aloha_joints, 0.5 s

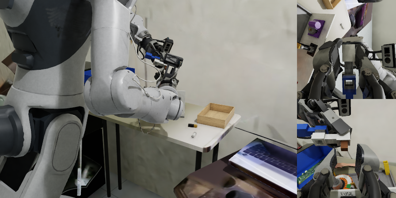R joints -106 -70 85 -97 -65 -37 -30, 375 -166 205, 79 53 31, 61 -72 -32, 31. L joints -20 -84 45 -78 -83 -16 -25, 409 -140 230, -7 -81 -58, -24 -55 80, 19. Camera -517 -756 445, 75 58 -32, 61 -79 0
[-0.342, -1.464, 0.778, -1.356, -1.455, -0.271, -0.436, 0.16, -1.858, -1.218, 1.487, -1.694, -1.136, -0.639, -0.526, 0.26]

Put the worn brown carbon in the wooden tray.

[-0.342, -1.464, 0.778, -1.356, -1.455, -0.271, -0.436, 0.00, -1.826, -1.208, 1.459, -1.697, -1.117, -0.615, -0.504, 0.25]
